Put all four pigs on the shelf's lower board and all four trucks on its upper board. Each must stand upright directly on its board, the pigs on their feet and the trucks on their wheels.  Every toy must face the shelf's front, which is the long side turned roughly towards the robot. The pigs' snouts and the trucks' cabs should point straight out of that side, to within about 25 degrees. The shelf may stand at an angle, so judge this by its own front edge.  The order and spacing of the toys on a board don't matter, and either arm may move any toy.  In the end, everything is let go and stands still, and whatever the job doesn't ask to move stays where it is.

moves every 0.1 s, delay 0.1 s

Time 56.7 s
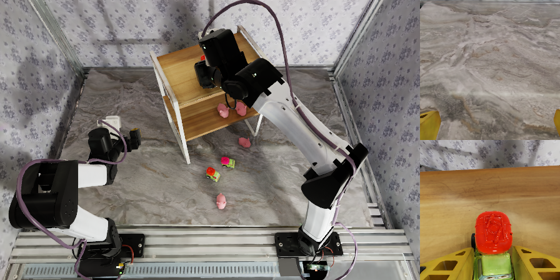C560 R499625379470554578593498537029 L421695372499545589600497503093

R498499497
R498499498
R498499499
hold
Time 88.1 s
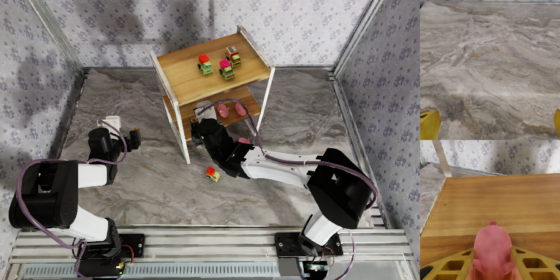C560 R491667365464533587592500538021 L421695372499545589600497503093

R497505499
R497505499
R499504499
R500504499
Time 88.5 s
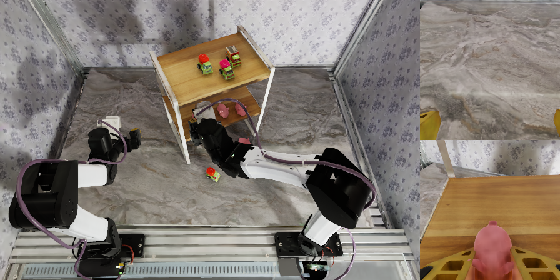C560 R490667365462533587592500540021 L421695372499545589600497503093

R501504499
R502505499
R502504499
R502503500
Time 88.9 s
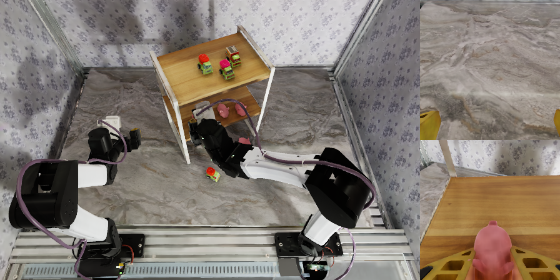C560 R490668365462533586591499541021 L421695372499545589600497503093

R501501500
hold
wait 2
R500501500500501500526
R500501500500501500526
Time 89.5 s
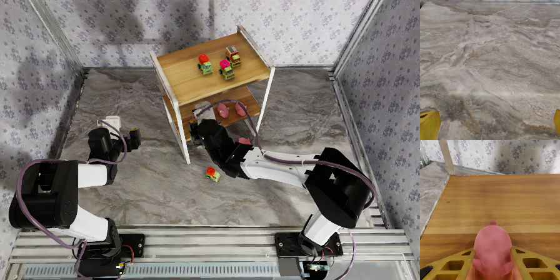C560 R490668365462533586591499541026 L421695372499545589600497503093

R500501500500501500515
hold
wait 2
R504499492
R508497484
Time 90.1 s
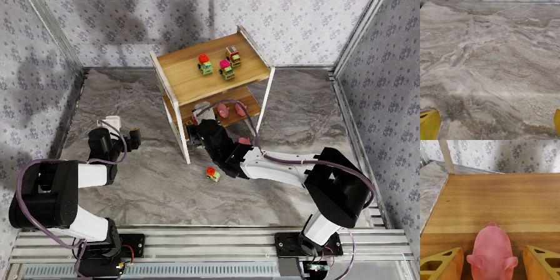C560 R490668365462534586591499541046 L421695372499545589600497503093

R513495475
R516492465
R518490457500499499500
R521488454499498499500
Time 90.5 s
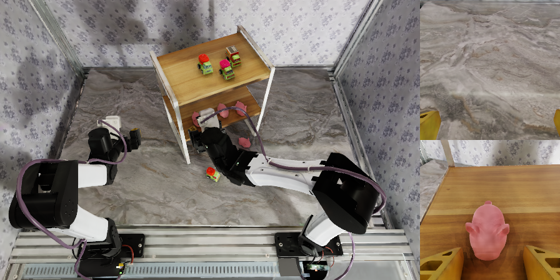C560 R494669357462533586591499541046 L421695372499545589600497503093

R521490459496492498505
R520493464494487497505
R520513464491479495506
R520533460488471491500
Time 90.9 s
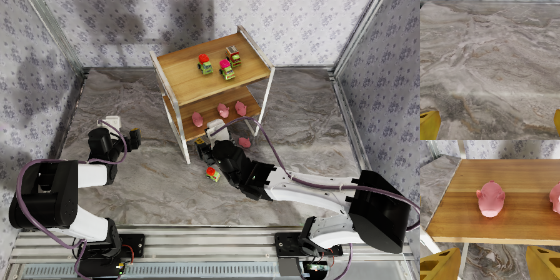C560 R499666347456535583588500547052 L421695372499545589600497503093

R523552458488468489500
R522558458489467489500
R516553459491470492500
R509541464494472496500
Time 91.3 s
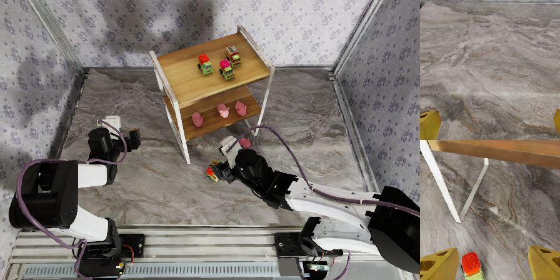C560 R511688335443554562573498569054 L421695372499545589600497503093

R501522473498477501500
R497508481501482504500
R492495489503487506500
R491490494504491506500
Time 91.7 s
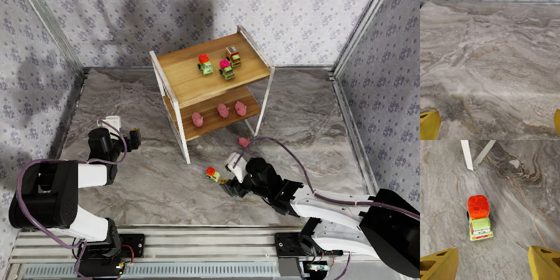C560 R514698329437560550562500579054 L421695372499545589600497503093

R492487497504493505500
R494489498503495504500
R495491498502496503500
R495491498502497503500
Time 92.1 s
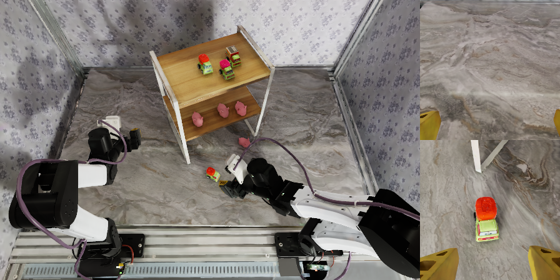C560 R513697328434558548558500581054 L421695372499545589600497503093

R496491499502497503500
R497492500502498503500
R498494500
R499497500
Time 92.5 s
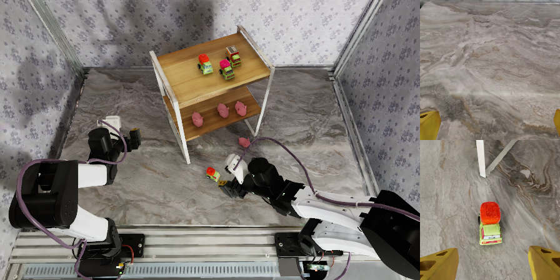C560 R512695327431555547556500583054 L421695372499545589600497503093

hold
hold
hold
R495508503
R489514506
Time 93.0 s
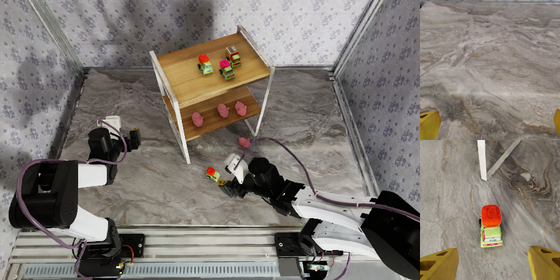C560 R512695328431554547556500583054 L421695372499545589600497503093

R484522509
R484524510
R483517511
R482509511502501503500
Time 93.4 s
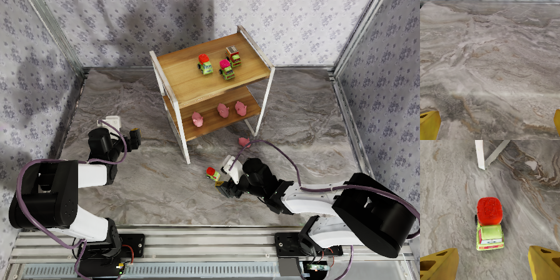C560 R509704330432558546556500583054 L421695372499545589600497503093

R484503509503501503500
R485501509502501503500
R485500509502502503500
R486502509
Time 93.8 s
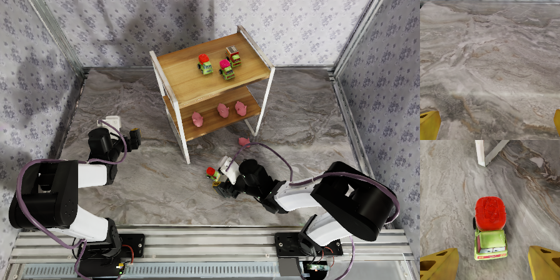C560 R507706331431557546555500583054 L421695372499545589600497503093

R486503509
R487503509
R487504509
R488503508
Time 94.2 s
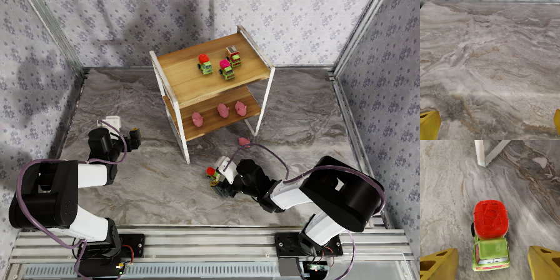C560 R506708332431556546555500583054 L421695372499545589600497503093

R490501507
R491499506
R492499506
R493500505
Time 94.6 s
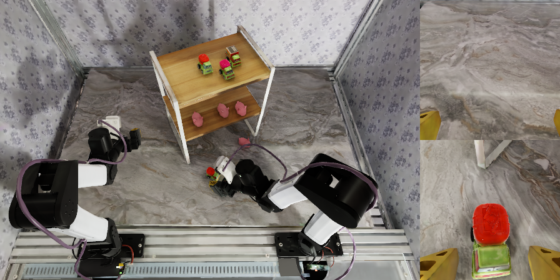C560 R505709332430555546555500583054 L421695372499545589600497503093

R493501505
R495501504
R498501502
hold
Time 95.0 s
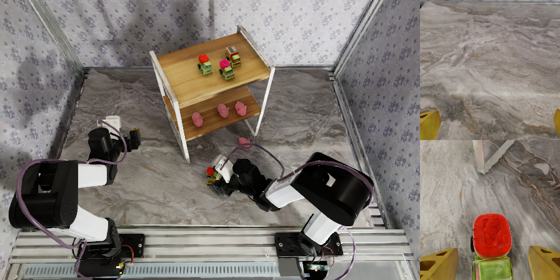C560 R503709333431555547556500583054 L421695372499545589600497503093

hold
hold
hold
R500500500500499500495
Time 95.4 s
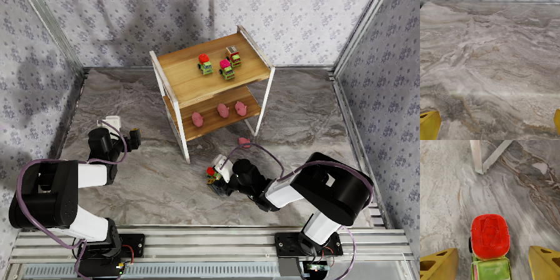C560 R503709334431555548557500582054 L421695372499545589600497503093

R500501500500499500495
R499500500500499500493
R500500500500499500493
R500499500500499500493
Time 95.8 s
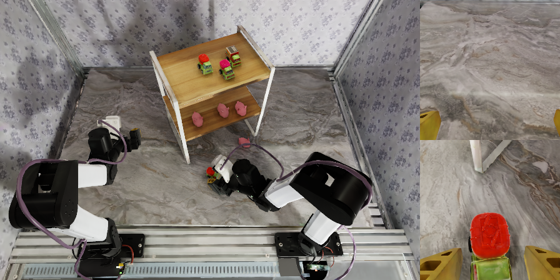C560 R503709334431555548557500582046 L421695372499545589600497503093

R500500500500499500493
R500500500500500500493
R500500500500500500493
R500500500500500500493
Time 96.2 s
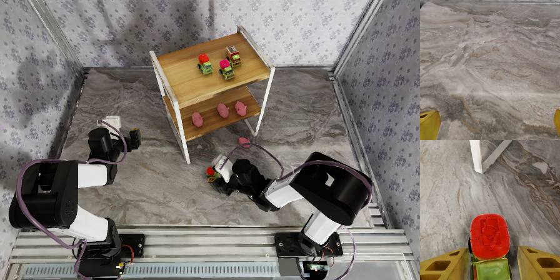C560 R503709334431555548557500582035 L421695372499545589600497503093

R500500500500500500493
R500500500500500500493
R500500500500500500493
R500500500500500500495
